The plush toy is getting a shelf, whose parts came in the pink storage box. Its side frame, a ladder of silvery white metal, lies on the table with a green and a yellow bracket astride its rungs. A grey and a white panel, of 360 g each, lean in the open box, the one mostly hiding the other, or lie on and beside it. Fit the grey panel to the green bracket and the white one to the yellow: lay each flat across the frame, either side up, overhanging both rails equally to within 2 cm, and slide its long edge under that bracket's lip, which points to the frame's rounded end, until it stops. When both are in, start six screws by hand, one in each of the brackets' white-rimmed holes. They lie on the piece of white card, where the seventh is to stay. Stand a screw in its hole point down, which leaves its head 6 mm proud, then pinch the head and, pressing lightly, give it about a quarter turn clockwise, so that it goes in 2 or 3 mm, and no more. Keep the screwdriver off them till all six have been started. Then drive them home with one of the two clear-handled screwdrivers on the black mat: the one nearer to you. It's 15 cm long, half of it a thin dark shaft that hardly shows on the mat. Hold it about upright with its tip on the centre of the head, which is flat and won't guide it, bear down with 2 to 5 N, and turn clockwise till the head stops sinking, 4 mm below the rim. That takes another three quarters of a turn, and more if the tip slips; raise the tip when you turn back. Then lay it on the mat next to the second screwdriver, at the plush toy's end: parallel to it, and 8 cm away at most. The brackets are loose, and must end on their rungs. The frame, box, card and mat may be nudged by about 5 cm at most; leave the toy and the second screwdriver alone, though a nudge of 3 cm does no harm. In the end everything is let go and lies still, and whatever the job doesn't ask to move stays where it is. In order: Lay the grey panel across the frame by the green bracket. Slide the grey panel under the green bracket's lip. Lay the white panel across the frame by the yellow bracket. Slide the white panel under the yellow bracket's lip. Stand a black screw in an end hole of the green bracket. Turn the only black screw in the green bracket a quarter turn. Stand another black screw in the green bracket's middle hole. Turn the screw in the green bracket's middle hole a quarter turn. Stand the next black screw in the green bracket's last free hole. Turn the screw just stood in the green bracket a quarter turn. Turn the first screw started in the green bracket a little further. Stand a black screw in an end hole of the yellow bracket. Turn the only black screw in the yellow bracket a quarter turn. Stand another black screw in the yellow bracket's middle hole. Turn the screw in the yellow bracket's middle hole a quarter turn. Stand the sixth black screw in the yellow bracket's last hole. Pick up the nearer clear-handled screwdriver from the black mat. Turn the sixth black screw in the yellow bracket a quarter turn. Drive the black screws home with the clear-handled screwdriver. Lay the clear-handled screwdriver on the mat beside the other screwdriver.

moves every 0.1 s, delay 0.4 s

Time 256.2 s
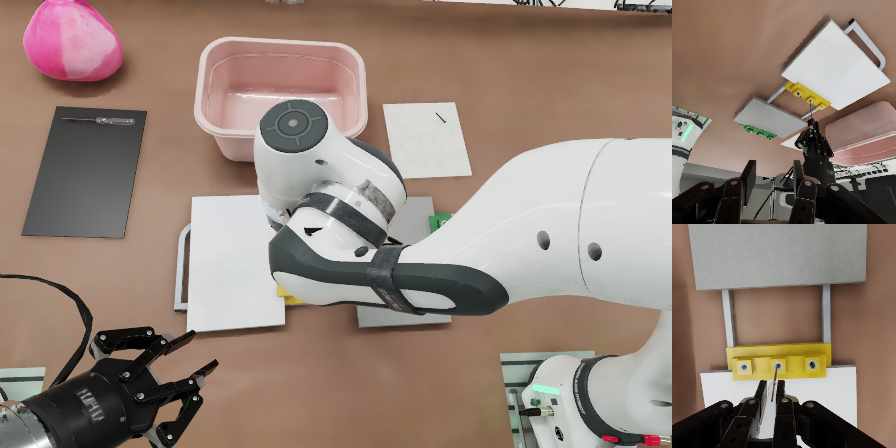C568 R500687313499600502501502400010e588557261 L476639262556567548435500576038e331557223

R498479501500445500490
R498480500500432500490
R498481500500424500490
R498480500500421500490
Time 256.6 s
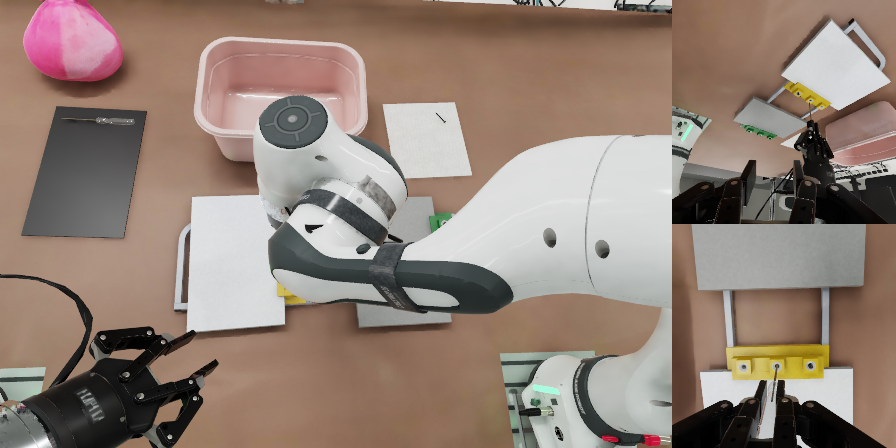C568 R500686313499600501507501400010e589557261 L476639262556567548435500576038e331557223

R498480500500419500490
R499479500500418500490
R499479501501418501490
R499479502501417501490
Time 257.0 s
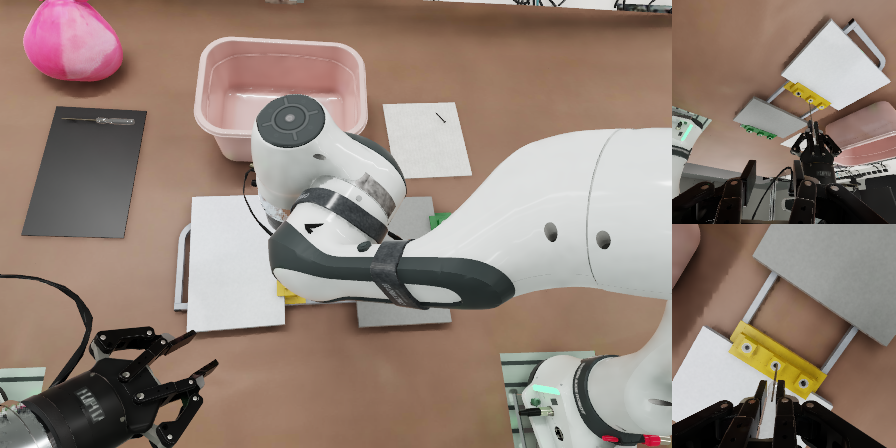C568 R500686312500600500567500425010e589557262 L476639262556567548435500576038e331557223

R499479502501420501490
R499479502501440501490
R499480502501440501490
R499480503501436501490
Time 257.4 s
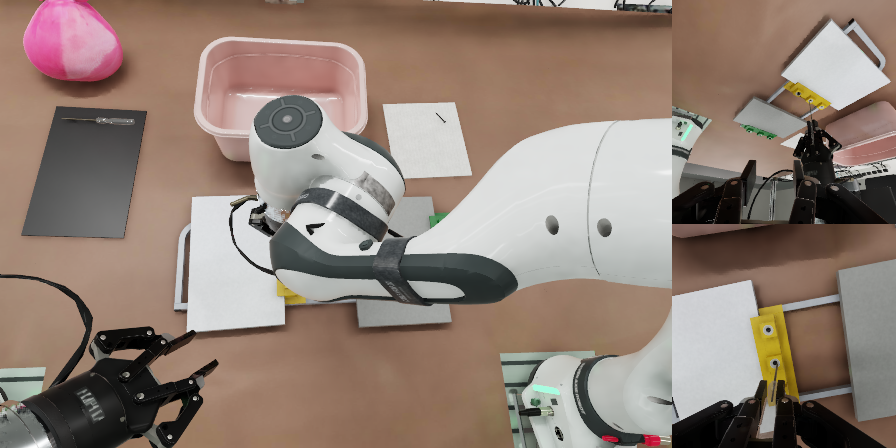C568 R501686312501600499600499507010e590557264 L476639262556567548435500576038e331557223

R498480503501428501490
R498480504501431502490
R498480504501435502490
R498480505501444502490
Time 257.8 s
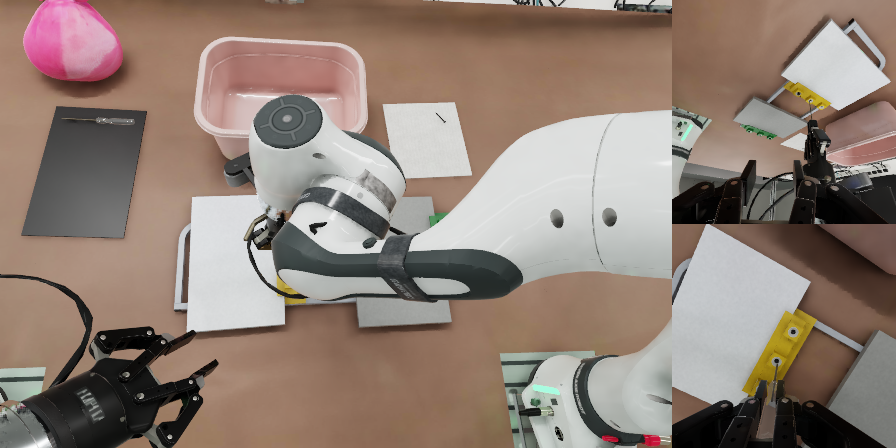C568 R501686312501600498580500560010e590557266 L476639262556567548435500576038e331557223

R498480505501451502490
R498480504502463502490
R497480504502472502490
R497483503502482501490
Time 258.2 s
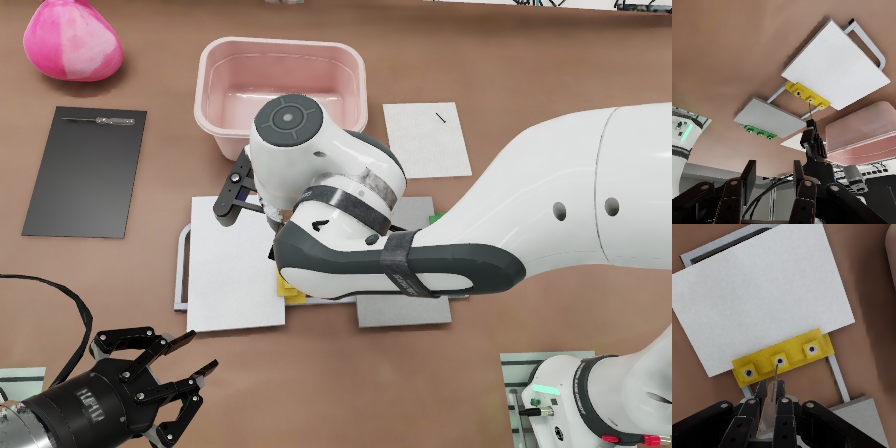C568 R501686312502600497525502597010e591557267 L476639262556567548435500576038e331557223

R497485503502489501490
R497488504502493501490
R497490504502494501490
R497492504502495501490
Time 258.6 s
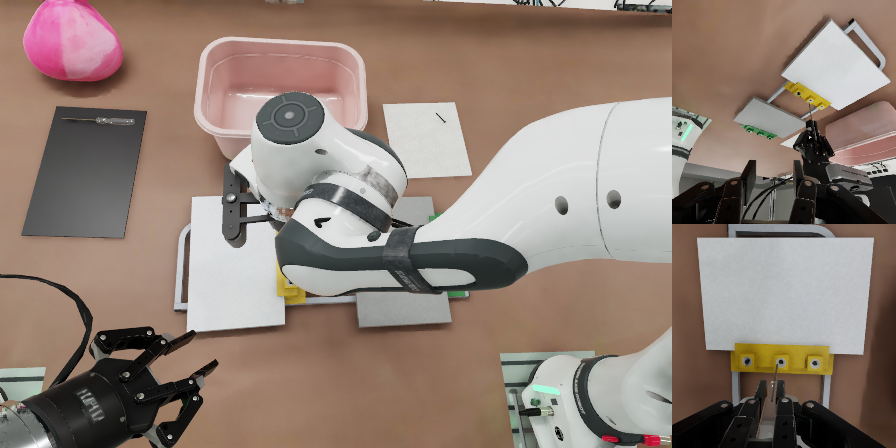C568 R501686313502600497490503599010e591557268 L476639262556567548435500576038e331557223

R497493504502495501490
R497493504502495501490
R497493504502495501490
R497493503502496501490
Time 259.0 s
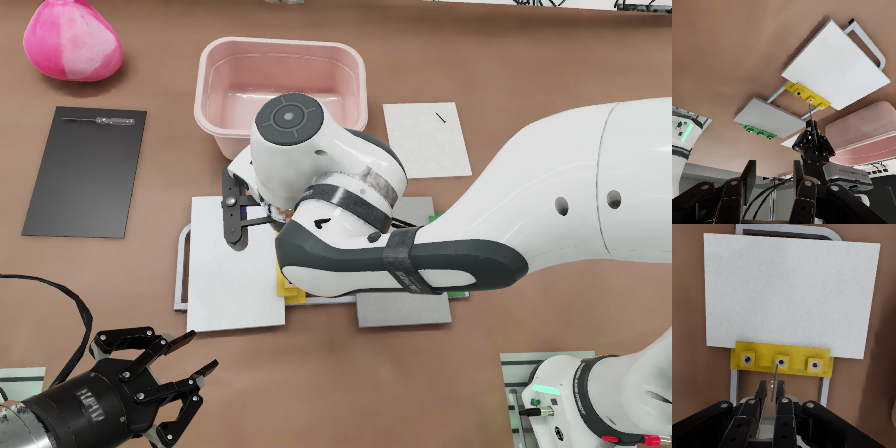C568 R501686313502600497486503599010e591557268 L476639262556567548435500576038e331557223

R498493503502496501490
R498493503501496502490e506498504
R498493503501497501490
R500493503
R500493502
R500494500
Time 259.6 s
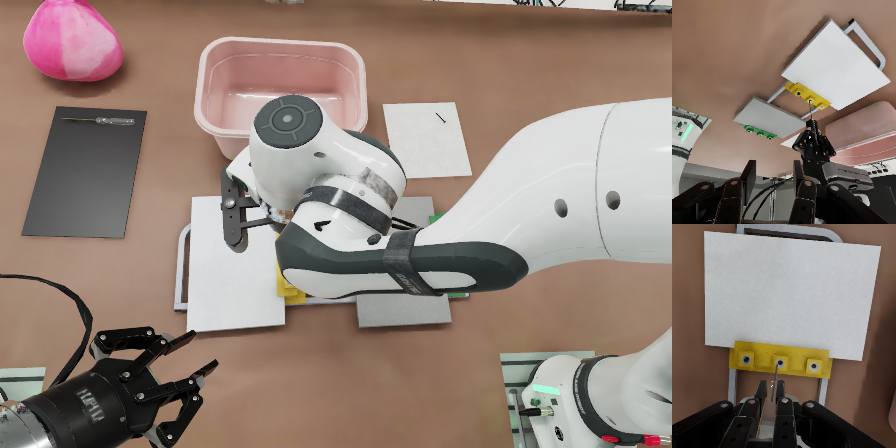C568 R500686313502600499483501599010e592557269 L476639262556567548435500576038e331557223

R499495498
R500497498
R501499498
R502500499
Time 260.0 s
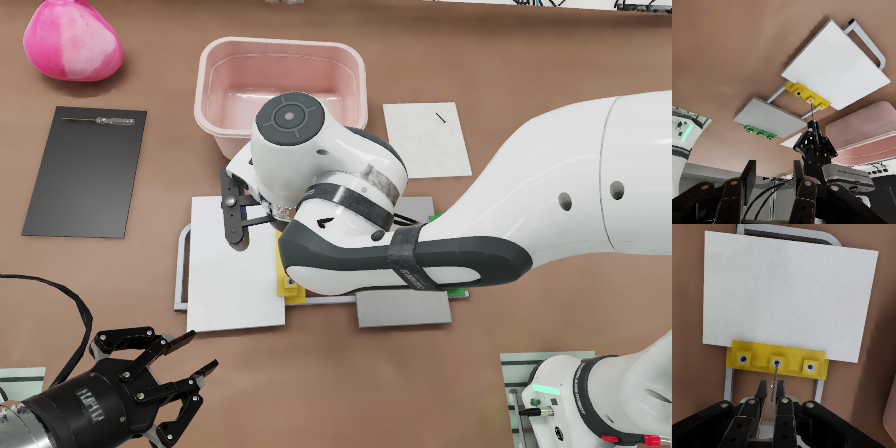C568 R500685314501600499482501598010e592557269 L476639262556567548435500576038e331557223

R503501499
R502501499
hold
hold
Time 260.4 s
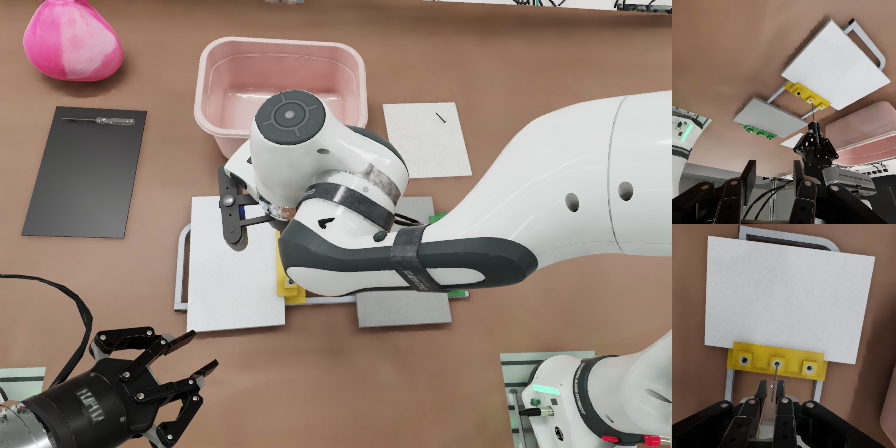C568 R500684314500600500481500598010e593557269 L476639262556567548435500576038e331557223

hold
hold
R500502501
R500504501
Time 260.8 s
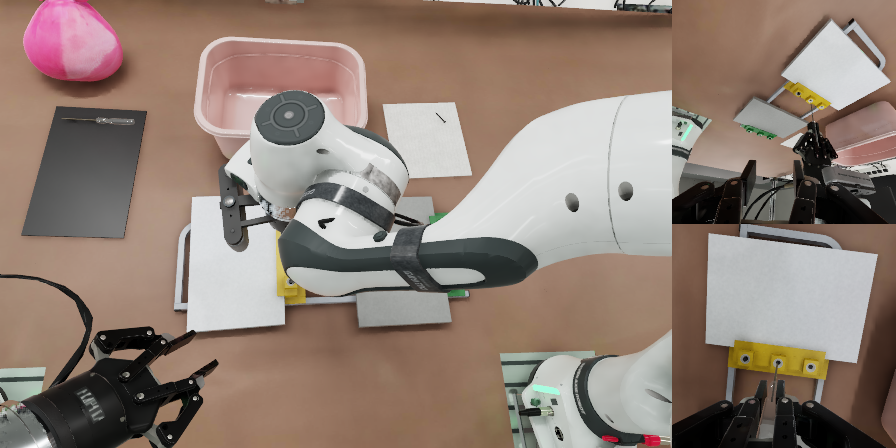C568 R500685313501600499481501598010e593557269 L476639262556567548435500576038e331557223

R500506501
R500507501
R500507501
R500507501
R499507501
R499507501
R499506501
R498505502
R497504502
R497502502
R498500501
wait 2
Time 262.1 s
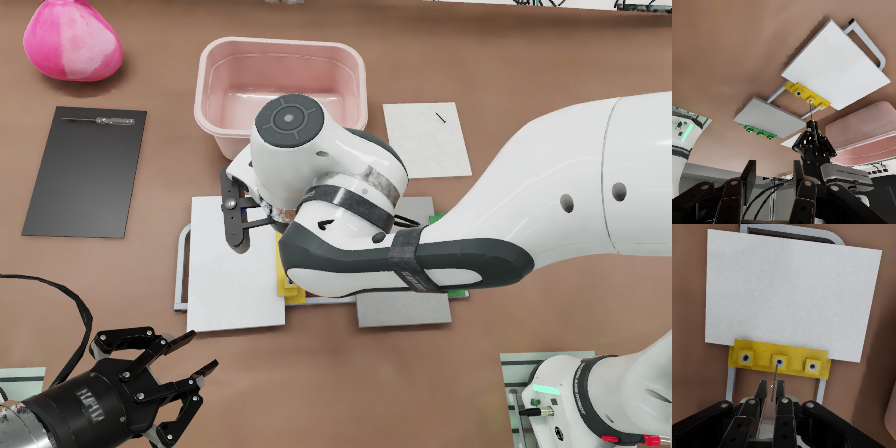C568 R501686313502600499481501598010e592557269 L476639262556567548435500576038e331557223

hold
hold
hold
hold
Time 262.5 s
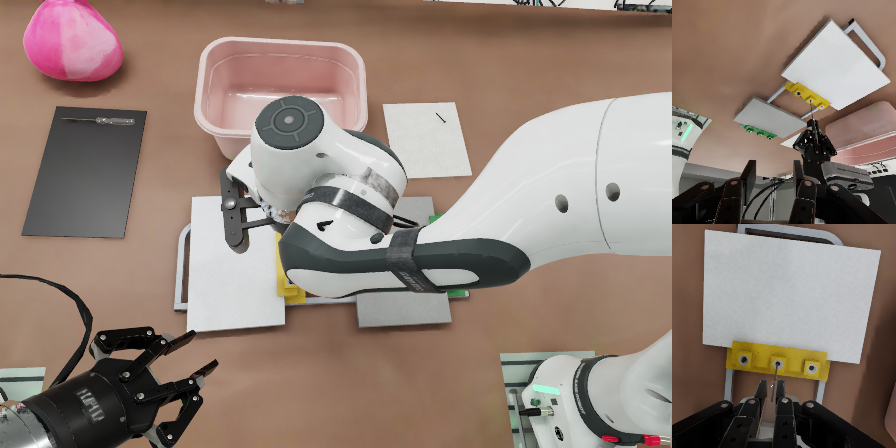C568 R500687314501600499482501598010e592557270 L476639262556567548435500576038e331557223

hold
R499499500
R499500500
R500501500
R500502500
R500503500
R500504500
R501504500
R501505500
R501505500
R501505499
R501505499
R501505500
R502505499
R502504499
R502504499
R502504499
R502504499
R502504499
R502504499
R502504499
R502504499
R502504499
R502504499
R503504499499509500490
R503504498499517499490
R502505497499533499490
R501505496499545500490
R501505496499551500490
R501505496498553500490
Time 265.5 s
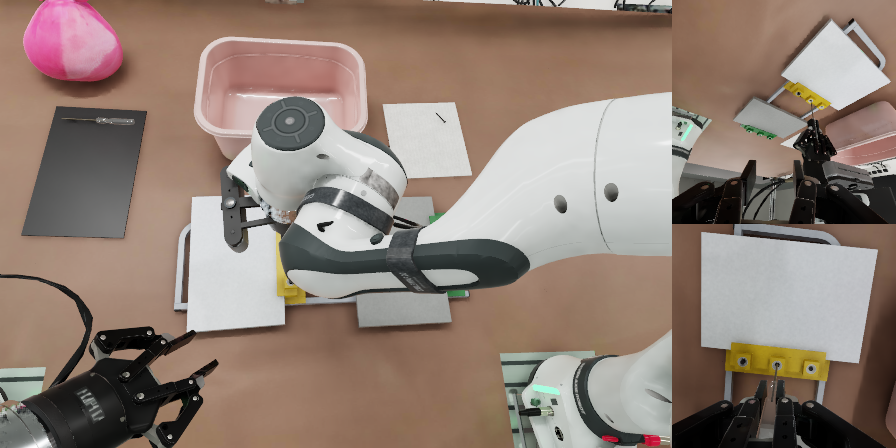C568 R500687314501600500486501599010e592557270 L476639262556567548435500576038e331557223

R500504496498554500490
R501505497497555500490
R501505497497550500490
R501505496497546501490
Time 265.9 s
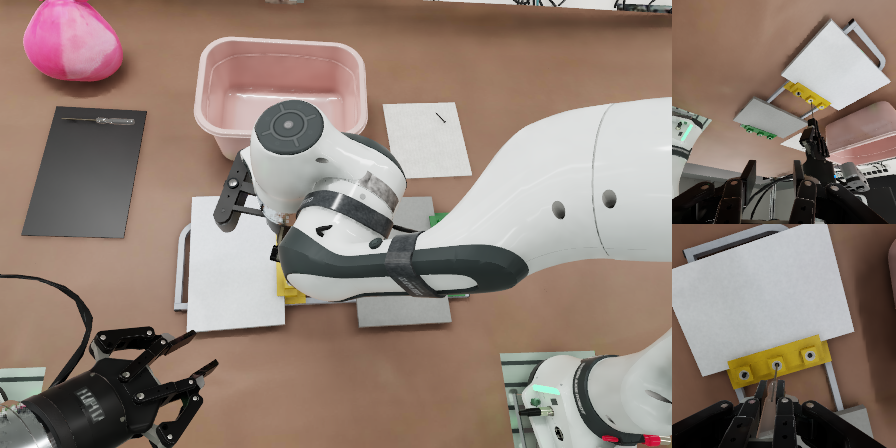C568 R500687313501600500530499595010e591557269 L476639262556567548435500576038e331557223

R500505496497530500490
R501505496497517500490
R501505497497508500490
R501505497497505500490
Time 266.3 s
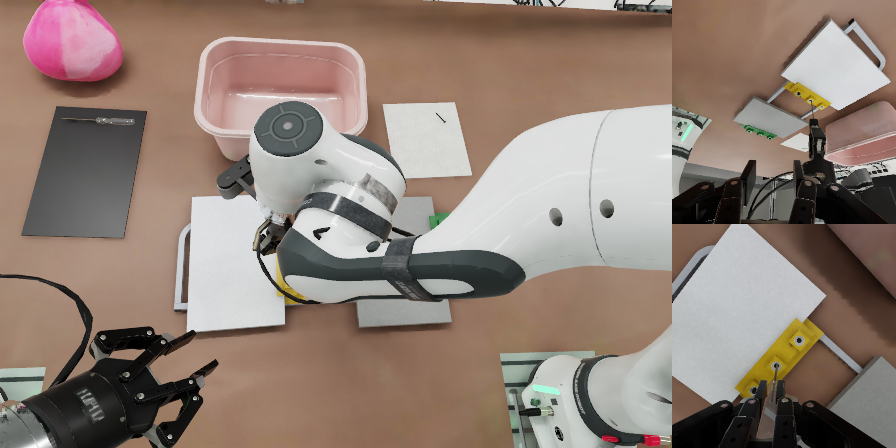C568 R500687313500600501579499561010e591557267 L476639262556567548435500576038e331557223

R501505497497503500490
R501505497497502500490
R500505497
R500505496
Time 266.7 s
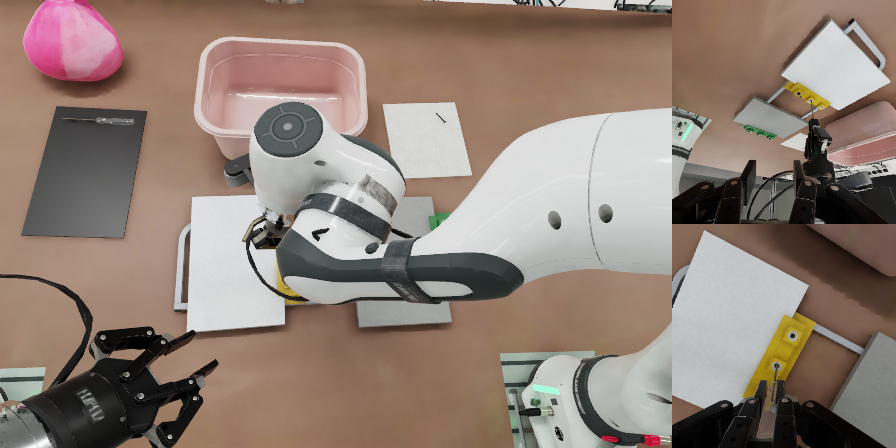C568 R500687313500600501586500551010e590557267 L476639262556567548435500576038e331557223

R500505496
R500504496
R500504496
R500505496
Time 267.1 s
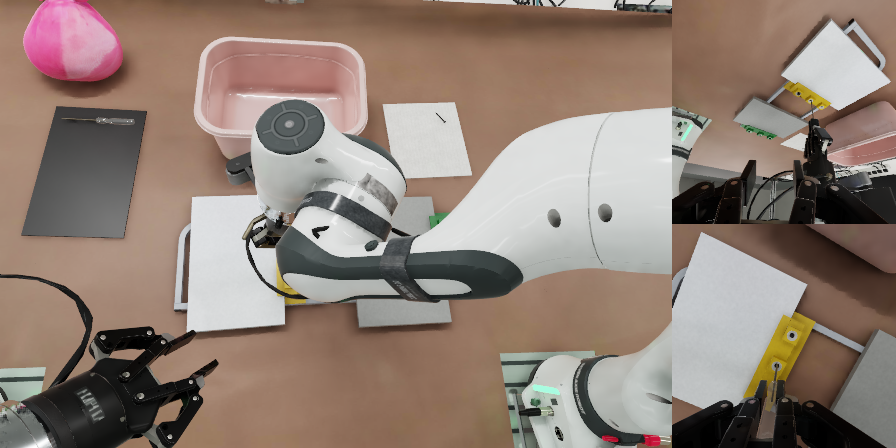C568 R500687313500600500587500549010e590557267 L476639262556567548435500576038e331557223

R500504496
R500496498
R500487499
R500482500
R500478501
R499476500
R498475500
R499476495499483501490
R499477490499466501490
R500478487499445501490
R501479484499432501490
R503480485500424501490
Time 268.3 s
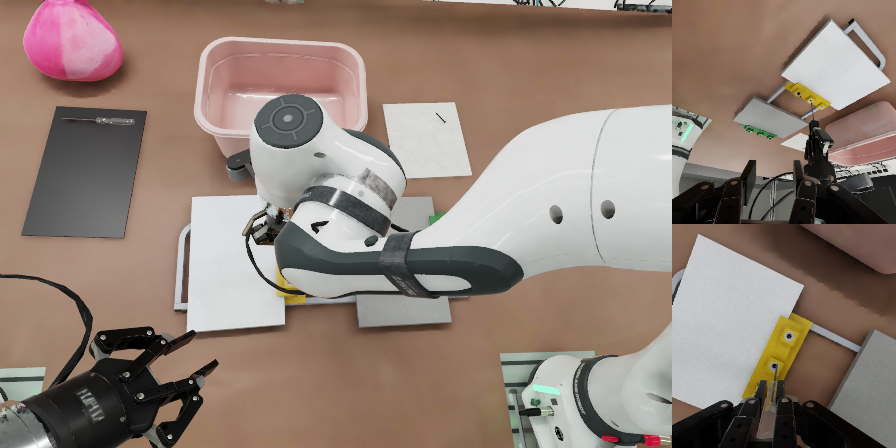C568 R500686314501600500587500549010e591557267 L476639262556567548435500576038e331557223

R506481487500421501490
R507481489501420501490
R506481491501419501490
R505481491501419501490
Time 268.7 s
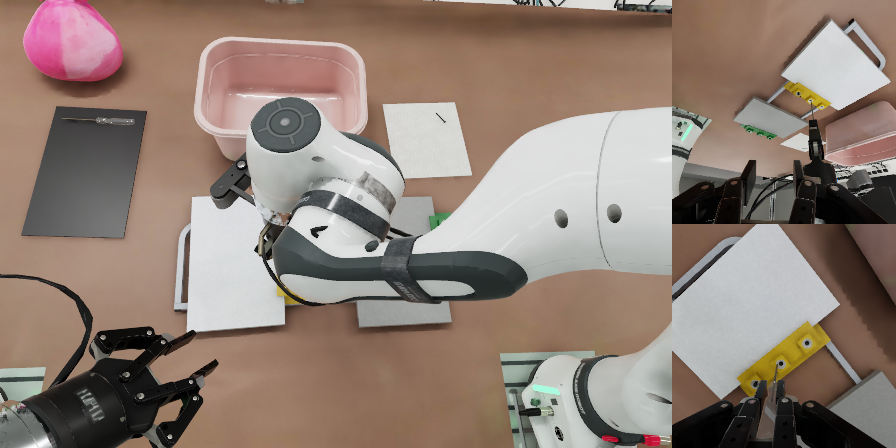C568 R499685311500600499551500586010e591557266 L476639262556567548435500576038e331557223

R503481491501418502490
R503482491502418502490
R503482491502417502490
R503482490502418501490
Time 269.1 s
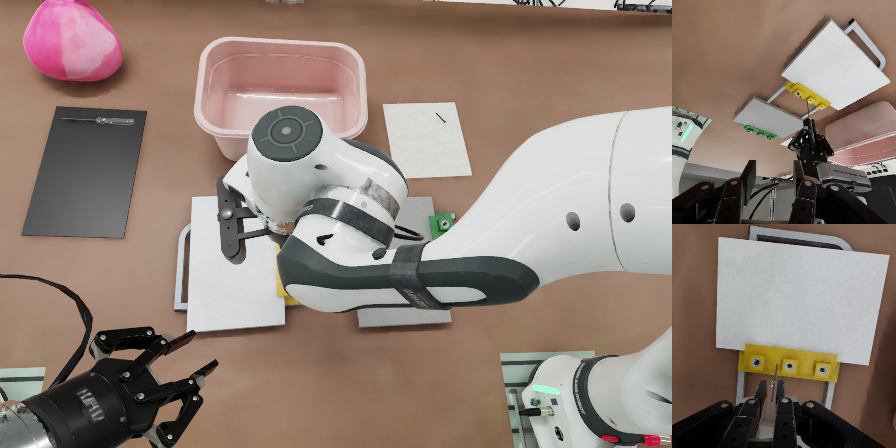C568 R500685308501600499473502596010e593556267 L476639262556567548435500576038e331557223

R503482490502420501490
R503482490502427501490
R504483491502433501490
R504483492502443501490
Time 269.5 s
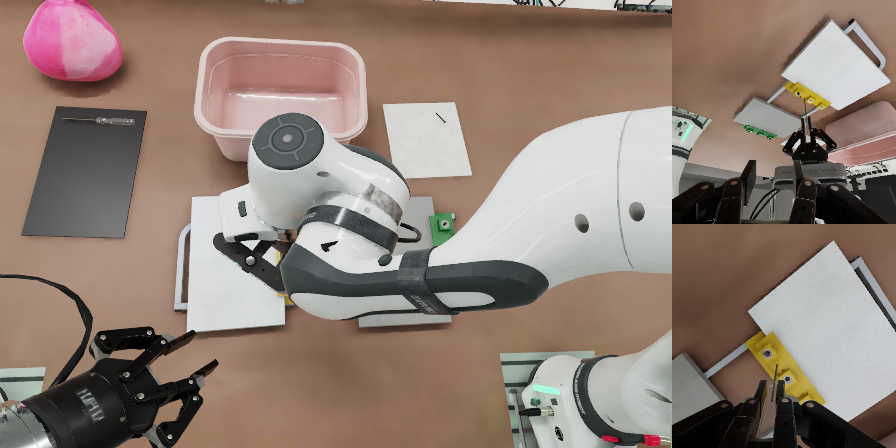C568 R499685306501600499411501546010e594556268 L476639262556567548435500576038e331557223

R504483493502451501490
R504483494502463501490
R504483494502472501490
R504485496502483501490
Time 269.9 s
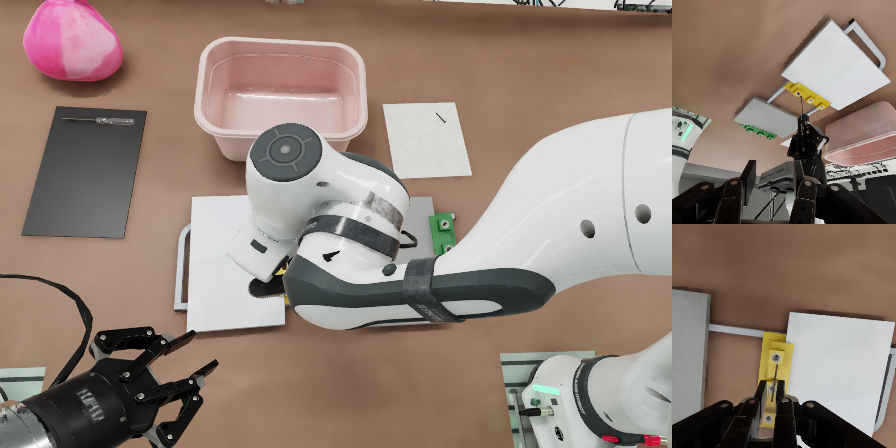C568 R499685303501600499403501475010e595555268 L476639262556567548435500576038e331557223

R505487498502490501490
R505489499502494501490
R506489500501495501490e512495501
R505488501501495500490e512495501
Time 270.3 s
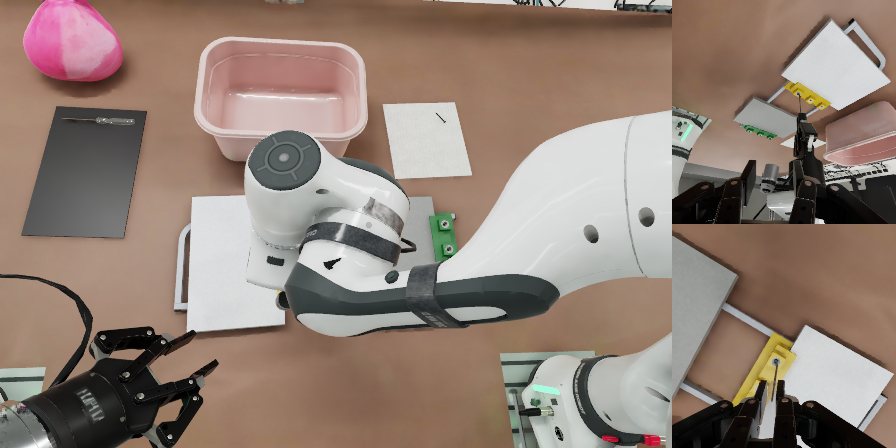C568 R499685301501600500418500443010e595555268 L476639262556567548435500576038e331557223

R504487503501496501490
R503486503502497501490
R502486503502496501490
R502486503502496501490
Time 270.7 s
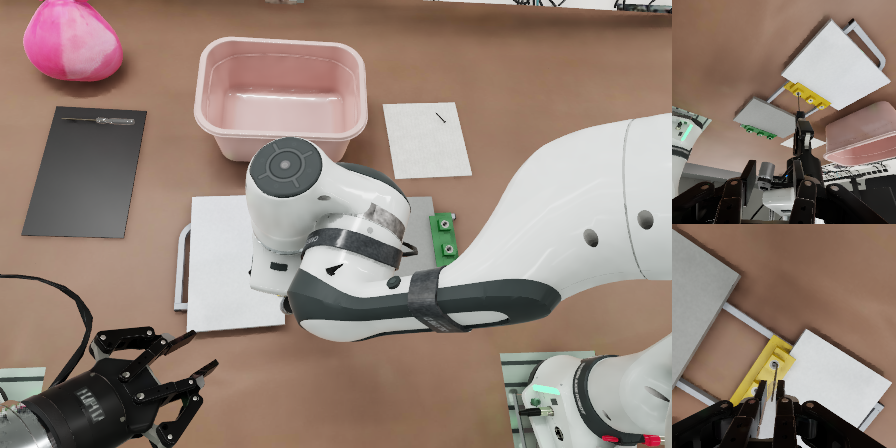C568 R499686299500600500420500440010e595555268 L476639262556567548435500576038e331557223

R502486503502497501490
R503488503
R504492501
R504497498
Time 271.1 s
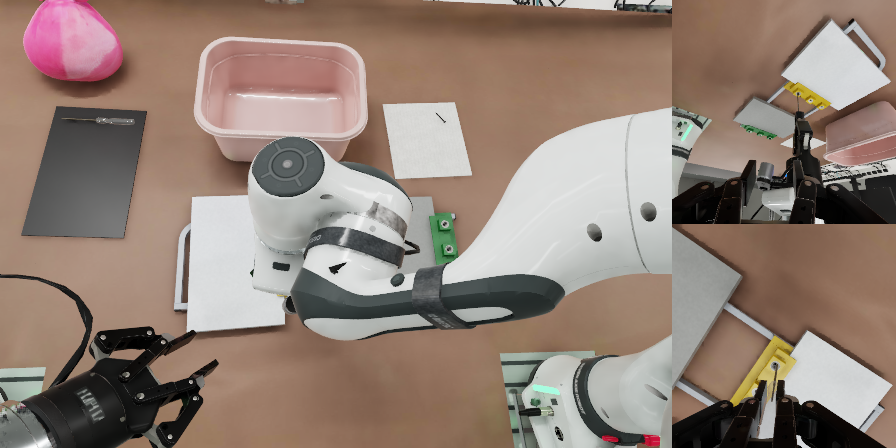C568 R499686299500600500421500439010e596555269 L476639262556567548435500576038e331557223

R503500497
R501502497
R500502499
R499502500
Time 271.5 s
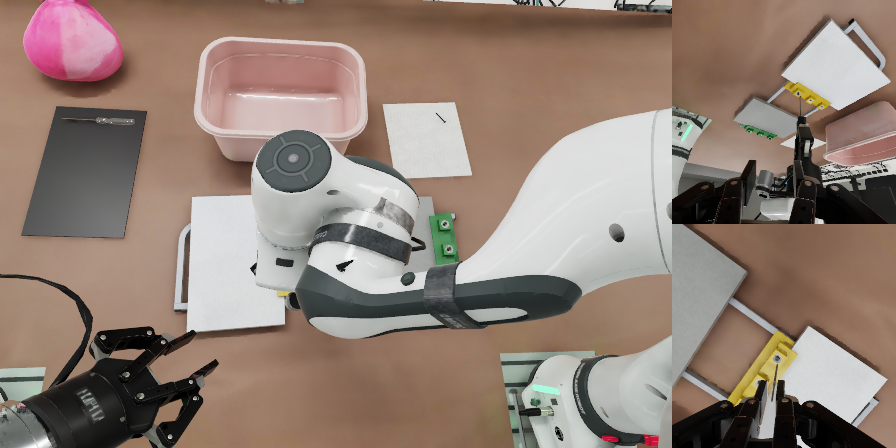C568 R499683301499600502422500437010e598554268 L476639262556567548435500576038e331557223

R498501500
R498501500
R498501500
R498501500
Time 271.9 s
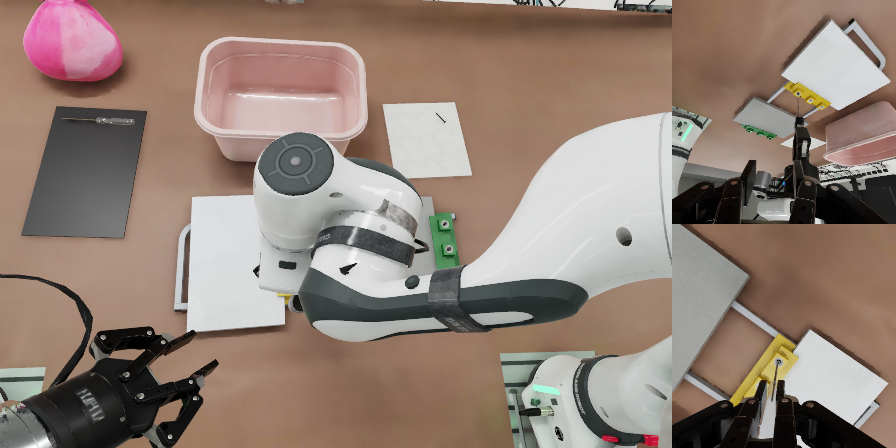C568 R501683300500600501422501437010e598553268 L476639262556567548435500576038e331557223

R498501500
R498501500
R498501500
R498504500
R497506500
R497507500
R497508501
R497507501
R496506501
R495504502
R495503502
R495503502
R495503502
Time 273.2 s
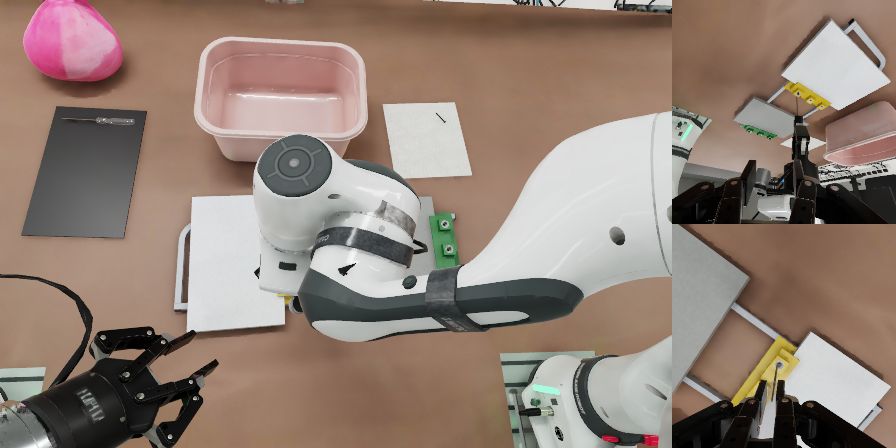C568 R501684300500600501422501437010e598554268 L476639262556567548435500576038e331557223

R495502502
R496502502
R497501502
R498500501
hold
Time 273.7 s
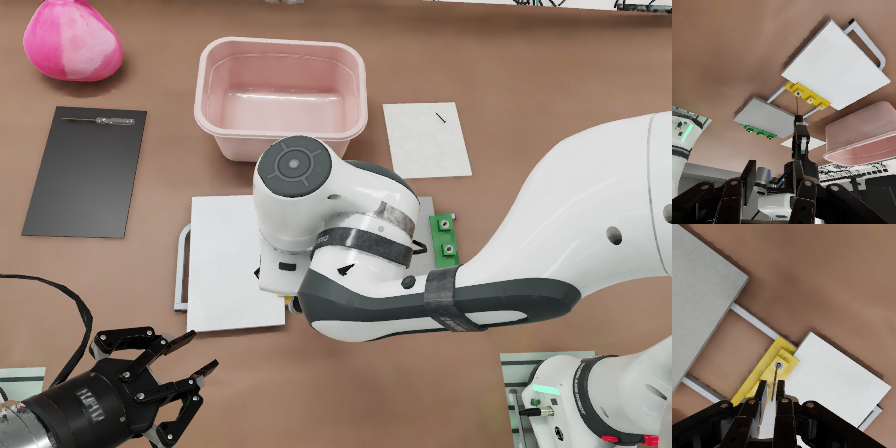C568 R501685300500600501422500437010e598554268 L476639262556567548435500576038e331557223

hold
hold
hold
hold
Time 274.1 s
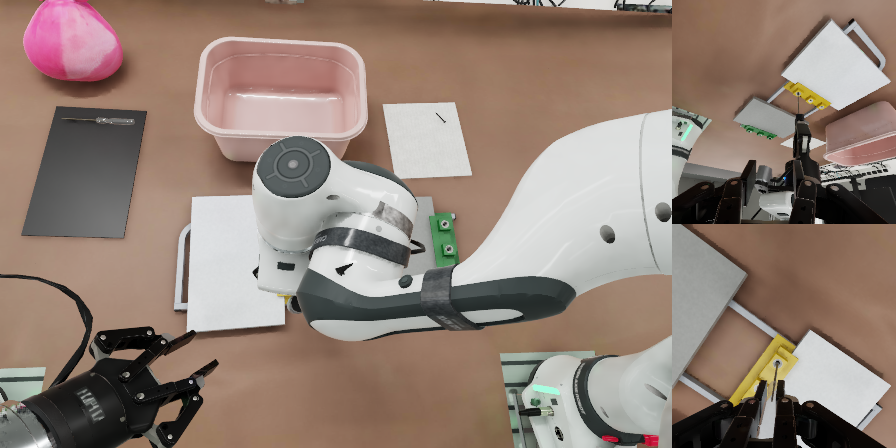C568 R500685300499600501423500437010e597554269 L476639262556567548435500576038e331557223

R501501500
hold
R501502500
R502503499
R502504499
R502504499
